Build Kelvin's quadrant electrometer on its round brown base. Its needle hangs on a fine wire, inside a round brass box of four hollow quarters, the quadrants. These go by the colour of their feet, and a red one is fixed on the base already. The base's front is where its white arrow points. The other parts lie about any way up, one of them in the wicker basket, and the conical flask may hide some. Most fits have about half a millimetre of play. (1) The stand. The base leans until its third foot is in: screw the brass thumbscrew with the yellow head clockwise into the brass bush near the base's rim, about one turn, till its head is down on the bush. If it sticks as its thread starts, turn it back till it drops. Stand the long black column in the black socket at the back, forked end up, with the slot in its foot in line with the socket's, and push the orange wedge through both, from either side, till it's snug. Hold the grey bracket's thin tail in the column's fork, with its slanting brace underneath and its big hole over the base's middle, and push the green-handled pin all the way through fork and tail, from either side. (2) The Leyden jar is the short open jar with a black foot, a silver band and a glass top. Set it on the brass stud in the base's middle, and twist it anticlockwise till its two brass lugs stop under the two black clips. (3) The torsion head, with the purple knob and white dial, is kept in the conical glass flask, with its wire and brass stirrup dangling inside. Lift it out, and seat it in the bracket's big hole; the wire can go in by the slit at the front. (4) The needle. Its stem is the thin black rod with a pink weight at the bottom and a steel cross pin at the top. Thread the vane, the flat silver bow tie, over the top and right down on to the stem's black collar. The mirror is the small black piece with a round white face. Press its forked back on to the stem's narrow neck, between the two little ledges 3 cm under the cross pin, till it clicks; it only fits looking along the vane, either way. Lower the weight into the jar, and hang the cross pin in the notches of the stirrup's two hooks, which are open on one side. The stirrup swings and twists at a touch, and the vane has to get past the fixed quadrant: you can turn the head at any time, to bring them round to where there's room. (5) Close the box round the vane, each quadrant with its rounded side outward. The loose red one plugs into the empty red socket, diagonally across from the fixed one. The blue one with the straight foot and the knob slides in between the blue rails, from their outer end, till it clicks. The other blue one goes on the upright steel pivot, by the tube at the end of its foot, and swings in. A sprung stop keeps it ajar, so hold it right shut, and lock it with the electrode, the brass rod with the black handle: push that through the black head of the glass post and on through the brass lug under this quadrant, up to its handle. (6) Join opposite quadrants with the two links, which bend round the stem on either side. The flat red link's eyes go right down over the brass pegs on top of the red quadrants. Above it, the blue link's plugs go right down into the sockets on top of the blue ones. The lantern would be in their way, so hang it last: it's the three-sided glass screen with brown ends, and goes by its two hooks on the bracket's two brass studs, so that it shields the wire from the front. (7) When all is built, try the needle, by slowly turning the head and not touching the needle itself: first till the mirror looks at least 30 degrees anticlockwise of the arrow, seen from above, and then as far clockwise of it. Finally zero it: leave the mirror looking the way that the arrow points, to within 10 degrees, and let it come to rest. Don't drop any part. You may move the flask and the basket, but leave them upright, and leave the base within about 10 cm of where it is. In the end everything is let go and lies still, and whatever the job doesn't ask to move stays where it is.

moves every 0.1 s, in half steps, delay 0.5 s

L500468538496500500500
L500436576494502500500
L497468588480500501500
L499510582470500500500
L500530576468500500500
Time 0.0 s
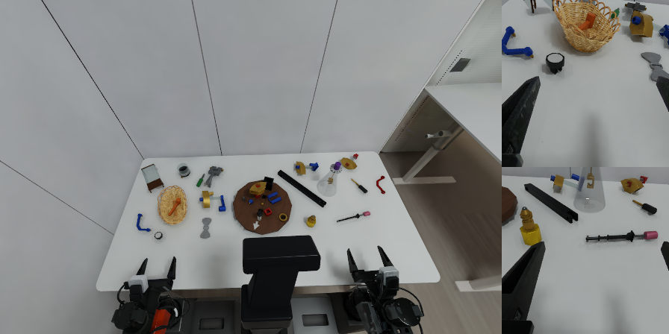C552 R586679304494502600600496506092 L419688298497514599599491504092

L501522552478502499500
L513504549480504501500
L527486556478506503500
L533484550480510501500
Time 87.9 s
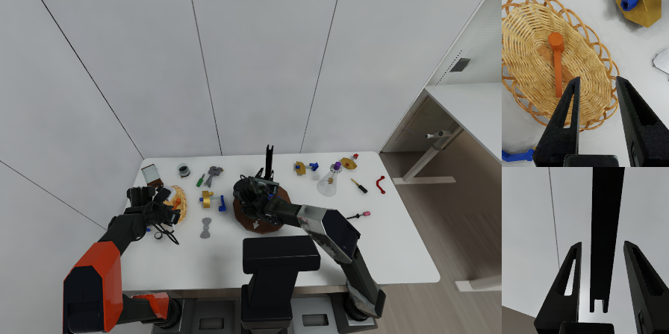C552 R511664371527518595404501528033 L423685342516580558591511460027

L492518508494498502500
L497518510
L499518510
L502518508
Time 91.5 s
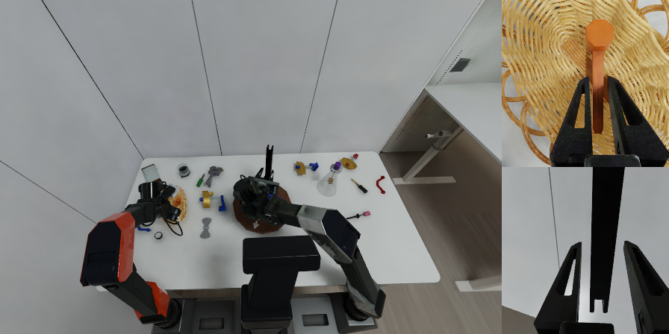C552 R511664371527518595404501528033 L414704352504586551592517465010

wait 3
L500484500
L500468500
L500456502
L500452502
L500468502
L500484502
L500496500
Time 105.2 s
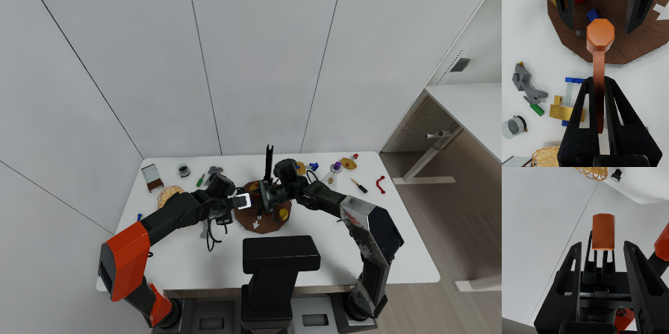C552 R489666339411546503521546414033 L480669337529581551522546414008

R490504497
R494502498
R496500498500500500467
R496500498500500500467
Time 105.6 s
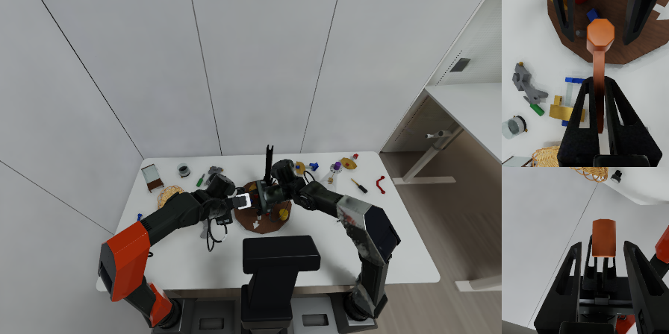C552 R487667339411546503521546414033 L480669337529581551522546414008

R496500498500500500481
R496500498500500500484
R498498498500500500484
R498498498500500500484
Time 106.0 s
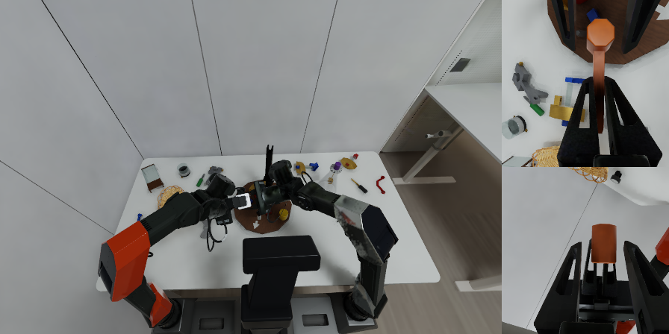C552 R486668339411546503521546414026 L480669337529581551522546414008

hold
hold
hold
hold
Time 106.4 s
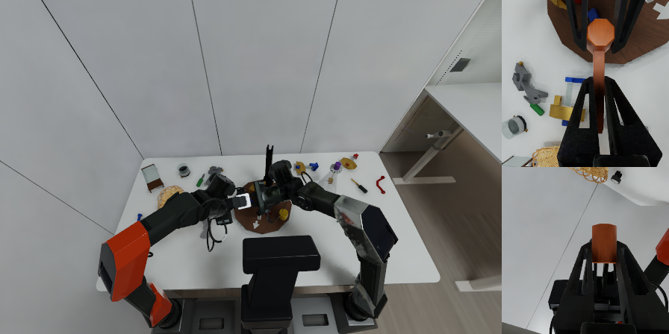C552 R486668339411546503521546414017 L480669337529581551522546414008

L498500502500500500514
L496500504500498500513
L494486494500498500510
R504500504 L493474482
R504502504 L486454471
R502500502 L480438463
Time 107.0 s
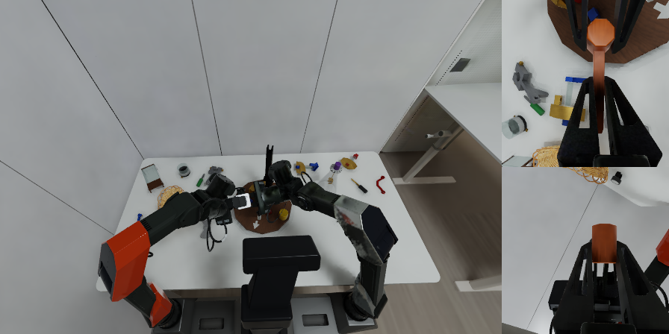C552 R485668339411546504520546413017 L479669337529581551522546414009

L485454475
L495478490
L496498496
L496504496
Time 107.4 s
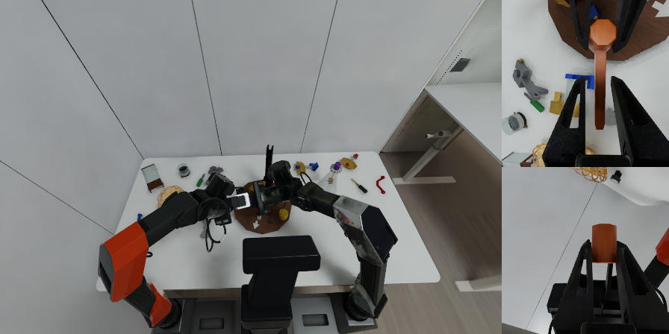C552 R485667338411546503521546414017 L478666336528582550522545414019

L496502496
hold
hold
hold
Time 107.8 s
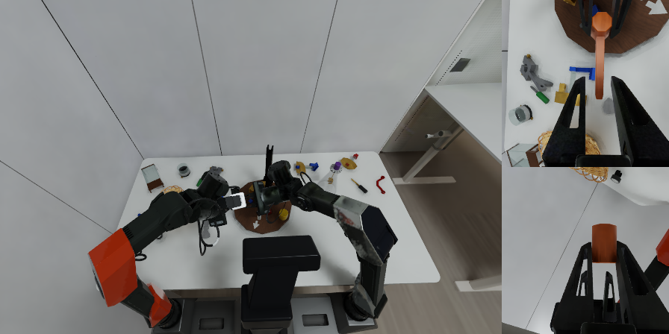C552 R485667338411546503521546414017 L477659332529581551523546414019

hold
R530496506494506498490 L498502500497498490514
R560492509488512495490 L496504502495494478514
R574486510488516495490 L492502506497492476508
R576476510490518495490 L490500503499492476512
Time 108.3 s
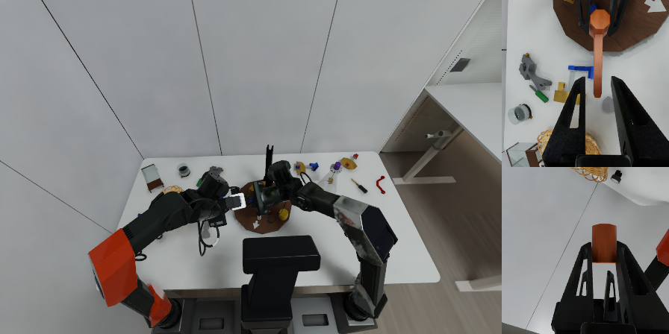C552 R485667338411546503521546414017 L476659332528581551522546414019

R578474508488518495490 L492500502497492474511
R570474508490516497490 L492502502497492476506
R571478514488518495490 L492502502499494476514
R573486518486520495490 L492502502499494474514
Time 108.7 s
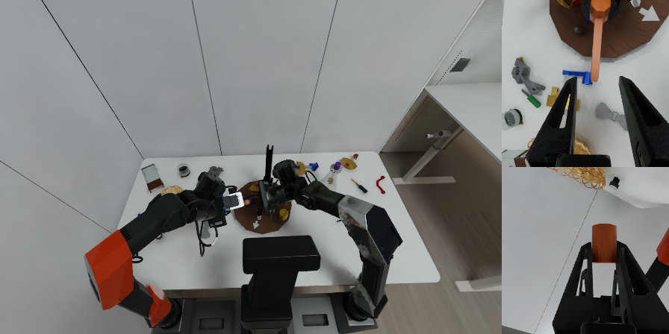C552 R491668340413549505518540410017 L477660331535580549528542413032

R565486520490518495490 L490502501499494476508
R561500527490516495490 L490502501499496476515
R558514535488518495490 L490502501499496474514
R552522535488518493490 L490502501499494476508
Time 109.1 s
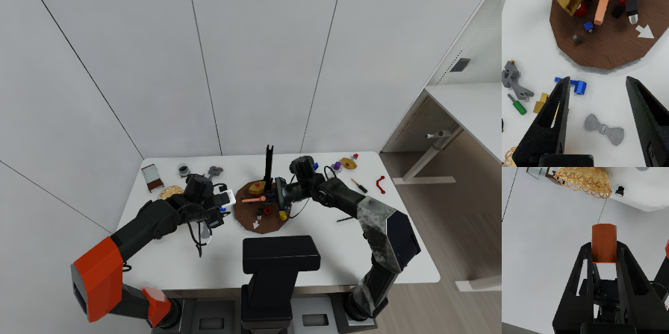C552 R505666341416553510509532406017 L476660332546574550538534414046

R542536538488516493490 L490502501501496476515
R536546544486516493490 L492502502501498474514
R533554546486514493490 L490504501501498476507
R529558548486514493490 L490504501501498476509
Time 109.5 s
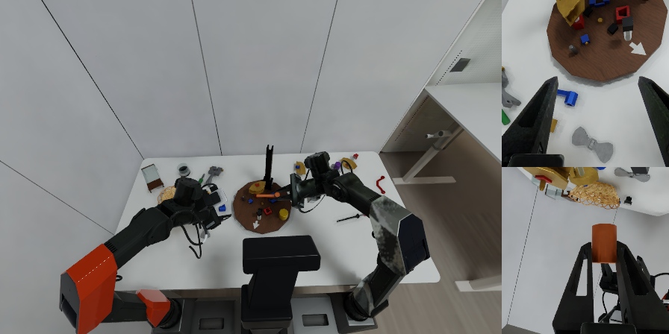C552 R518666345420558515499523403017 L475660332557565550546525415066

R529560552486516493490 L490504501501498474509
R523556549488514495490 L490504501503500476505
R522554545488512495490 L490504501503500478500
R520550541488512495490 L490504501503500480500
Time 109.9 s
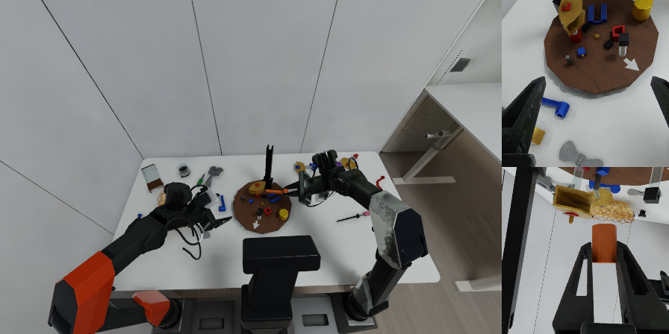C552 R526672352424562518489516402017 L474661332567554551551516415083

R520546537490512495490 L490504501503502484500
R516540529492508496490 L492502502503502486500
R511530521494506496490 L494500502503500490500
R503522518494504498490 L494502502503502490500
